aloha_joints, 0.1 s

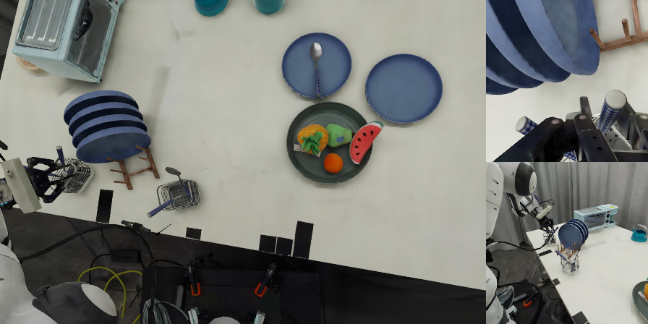R joints 22 35 35 -95 -56 112 -18, 513 443 144, 40 -32 -86, -92 -20 -35, 29. Camera 421 -205 926, 13 15 -98, -2 -99 -15
[0.377, 0.616, 0.615, -1.665, -0.980, 1.952, -0.308, 0.32]

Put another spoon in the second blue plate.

[0.356, 0.602, 0.624, -1.698, -0.977, 1.986, -0.334, 0.33]
